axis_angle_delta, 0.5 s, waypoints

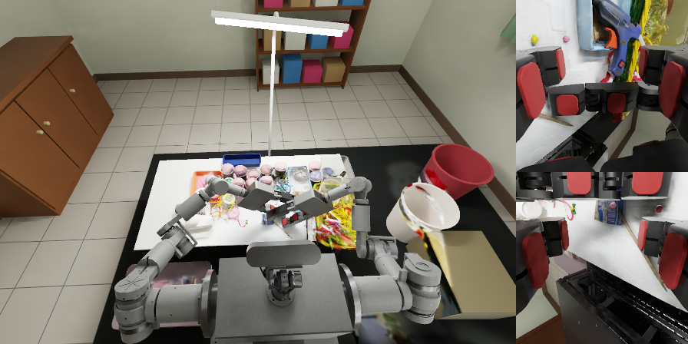R 431 -57 61, 1 72 -69, 1 -69 -72, 106. L 495 -134 69, 1 -82 -57, -1 -57 82, 106. Camera -127 54 1184, 62 -2 -79, -4 -100 -1

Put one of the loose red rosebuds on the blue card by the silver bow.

right position: 0.1 -0.1 -0.1; rotation: 0.38 0.22 -0.90 0.1; gripper: 10.6
left position: -0.2 0.0 -0.1; rotation: 0.70 0.66 -0.26 0.4
